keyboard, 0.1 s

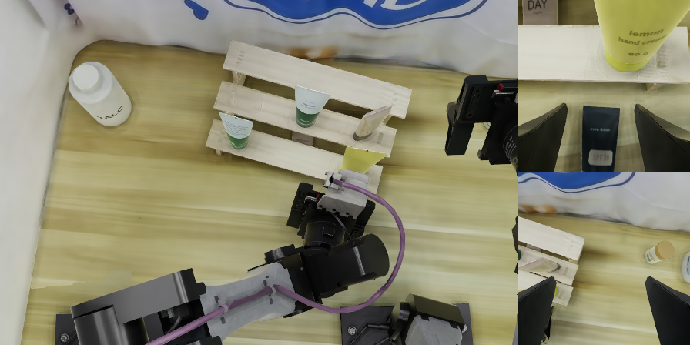R 275 607 205, -2 56 83, 100 -1 3, 87. L 115 880 136, 22 51 83, 96 2 -27, 66. Camera 905, 0 98 20, 100 0 0

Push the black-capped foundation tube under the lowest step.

L> r1 s2 z2
